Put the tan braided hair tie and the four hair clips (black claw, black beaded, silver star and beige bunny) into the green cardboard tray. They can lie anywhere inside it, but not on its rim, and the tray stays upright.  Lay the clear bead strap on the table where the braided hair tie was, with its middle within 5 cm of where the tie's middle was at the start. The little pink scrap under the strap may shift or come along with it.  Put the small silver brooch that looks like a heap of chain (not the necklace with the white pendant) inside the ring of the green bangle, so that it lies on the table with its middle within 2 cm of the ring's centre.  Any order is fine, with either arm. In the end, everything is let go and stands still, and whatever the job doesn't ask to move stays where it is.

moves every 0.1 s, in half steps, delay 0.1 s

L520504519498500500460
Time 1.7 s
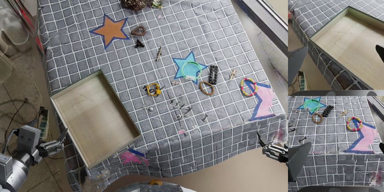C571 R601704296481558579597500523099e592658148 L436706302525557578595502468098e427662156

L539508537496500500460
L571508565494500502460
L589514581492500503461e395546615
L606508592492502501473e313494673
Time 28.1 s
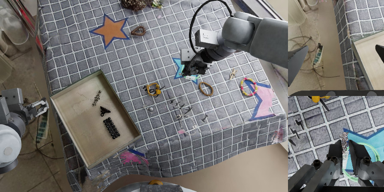C571 R545732354462592500503501600013e613608293 L413710322488577563598500519098e374610213

R547522538e506530500
R521514516e506522498
R505502508
R498496504
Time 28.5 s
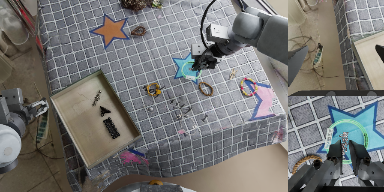C571 R551735358463593501504501600013e614612293 L413710322488577563598500519098e374610213

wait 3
R498510504502502500490
R498524506
R498532502
R498532502
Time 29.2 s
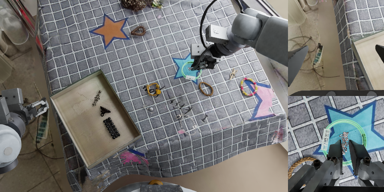C571 R550738359463593502505500600013e613614294 L413710322488577563598500519098e374610213

R500524502500500498514
R500518502500500498514
R502510502502500500511
R502506500
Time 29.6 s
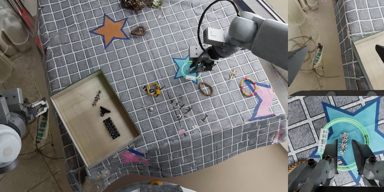C571 R550742360463593502505499600025e611616295 L413710322488577563598500519098e374610213

R502504498
R502504496
R502504496
R502504496
hold
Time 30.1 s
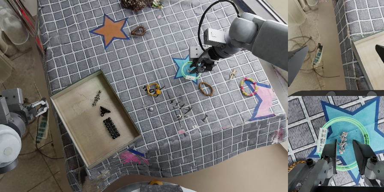C571 R550742360463593503505499600025e612616294 L413710322488577563598500519098e374610213

hold
R502474498500504500500
R504448498500506500500
R517438487503524508500
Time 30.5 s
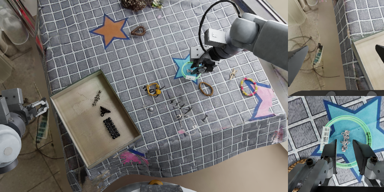C571 R551738359464593503508499600025e617614291 L413710322488577563598500519098e374610213

R530444470503542514500
R546476446501548516500
R542498443501546516500e596526400
R536516445499534512500e572534418
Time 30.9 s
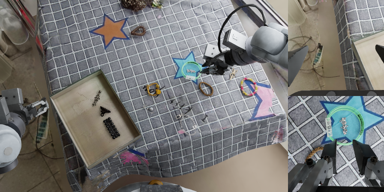C571 R561732353459589520540498591025e631611278 L413710322488577563598500519098e374610213

R526520454501524510500
R508508477500512506500
R499502488
R494496500
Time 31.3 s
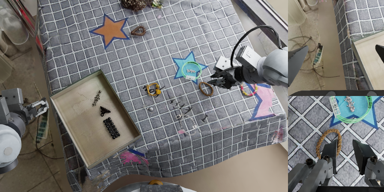C571 R565735347458587524550500587025e639615268 L413710322488577563598500519098e374610213

R496496500
R496498500
R496498500
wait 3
R496514500
R494530498
R496538498
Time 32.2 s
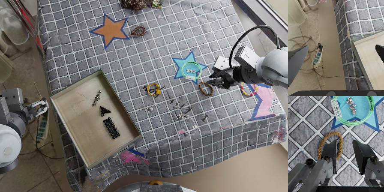C571 R563737347457587524550501587025e639616269 L413710322488577563598500519098e374610213

R500536498502500500500
R502528500
R506522500
R506512502500502500475
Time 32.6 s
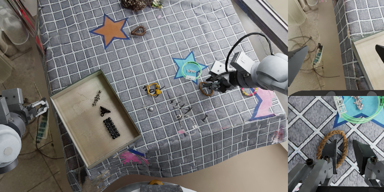C571 R563742346457587525550500587025e638619271 L413710322488577563598500519098e374610213

R506506502500502500475
R506506502500500498485
R506504502
R506496502e505504492
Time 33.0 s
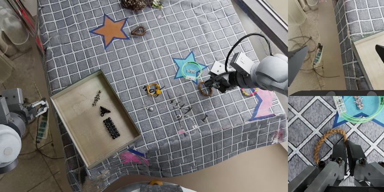C571 R563742347456587525550500587006e638619271 L413710322488577563598500519098e374610213

R506488500e509502487
R500462500
R496442498
R494442504
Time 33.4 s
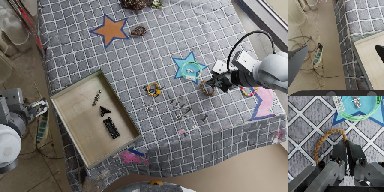C571 R564736347458587524550500587006e639618268 L413710322488577563598500519098e374610213

R494456500
R496476498
R496490500
hold
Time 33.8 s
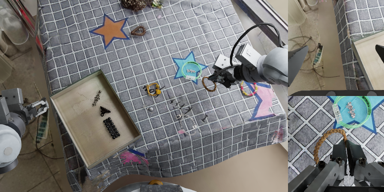C571 R564731347457587525550500587006e641615266 L413710322488577563598500519098e374610213

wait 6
R485480493
R469462484500502502496
R427464470502504502496
R396480452
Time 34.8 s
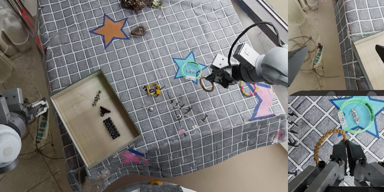C571 R558726345458587527553499585005e640615267 L413710322488577563598500519098e374610213

R368492432500500502496
R366498430500502502496
R366500428498502500496
R366498432498502500496
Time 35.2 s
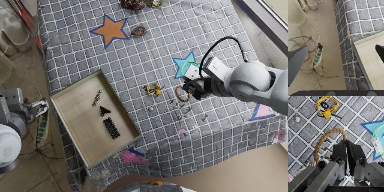C571 R532725332459587528556500583005e635619274 L413710322488577563598500519098e374610213

R368498434
R370500432500502502496
R370500434500504502496
R368498432500502502496e397536572
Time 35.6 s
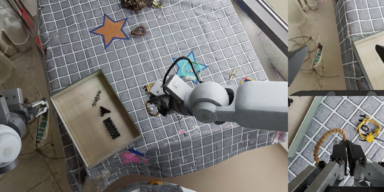C571 R506725320460587529559500581005e620628286 L413710322488577563598500519098e374610213

R371498436500502502496e385532569
R375500436500502500496
R377512440500504500496
R375518444500504500496
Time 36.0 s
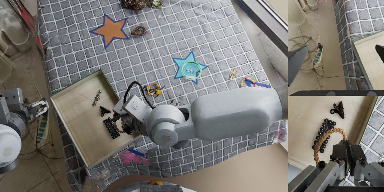C571 R480725307460586531561500579005e598637297 L413710322488577563598500519098e374610213

R408554459500504500496
R440582475
R483582493500504498514
R496558498500502498514e492548481
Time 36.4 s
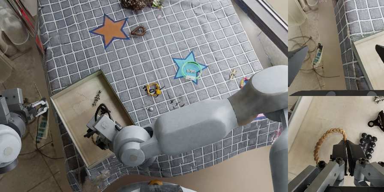C571 R466738299460586531562501579007e582648299 L413710322488577563598500519098e374610213

R502528506500502498511e503532486
R504512502
R500500506
R502502504
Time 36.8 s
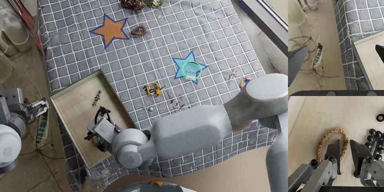C571 R466741300461587531562500578018e581652297 L413710322488577563598500519098e374610213

R502502504
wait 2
R504472502500502500500
R506442502
R539418505502512502507
R577414506502522502507
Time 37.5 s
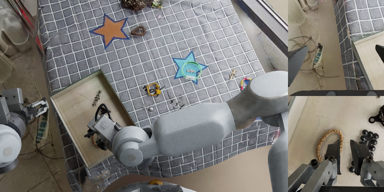C571 R470732301463587533566500575020e587650296 L413710322488577563598500519098e374610213

R613446503500526502500e600496472
R629476502500528502500e615506453
R642498499500532500500
R636496499500532500500
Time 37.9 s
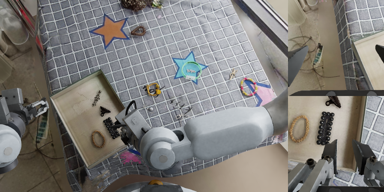C571 R496725304471586541581500558024e607648289 L413710322488577563598500519098e374610213

R640500499498530500500
R641500503500530500500e613488409
R633516501500528500500e601494402
R620532500498526500500
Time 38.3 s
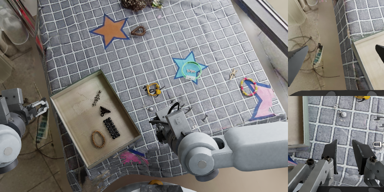C571 R525727305481586547592499539024e627645274 L413710322488577563598500519098e374610213

R584542499498518500500
R554544498500510500500
R526528498
R512512499e505508488
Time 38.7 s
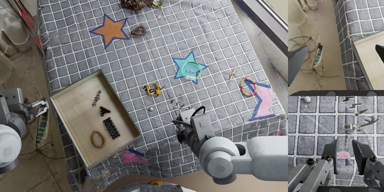C571 R538734305485587548595500530024e636644264 L413710322488577563598500519098e374610213

Re500508494
hold
hold
hold
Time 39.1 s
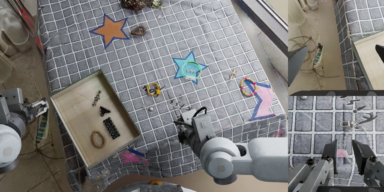C571 R538734305485587548595500531024e637645263 L413710322488577563598500519098e374610213

R502516502
R502532502
R500540498
R498538498
R498528498
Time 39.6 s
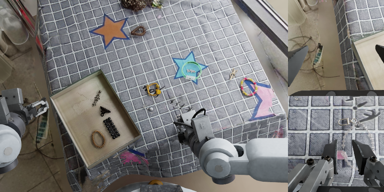C571 R538740306485586548595500530024e636647263 L413710322488577563598500519098e374610213

R500520498
R498510498498500500476
R500508496498500500476
R502508496498500498486
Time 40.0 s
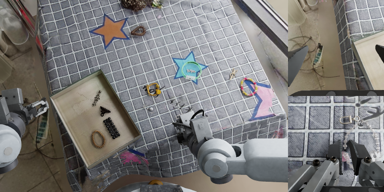C571 R538742306485586548595500530006e635648263 L413710322488577563598500519098e374610213

R502506496
R502498496e503504492
R502490496e505502490
R502464496
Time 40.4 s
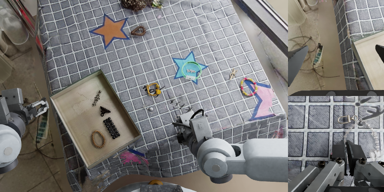C571 R539742306486587547595499530006e636648262 L413710322488577563598500519098e374610213

R496442498
R494442502
R494454500
R496476498
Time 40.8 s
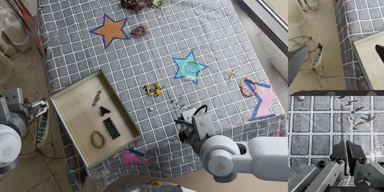C571 R539732306486587547595499530006e637645262 L413710322488577563598500519098e374610213

R496490498
Re501506492
hold
hold
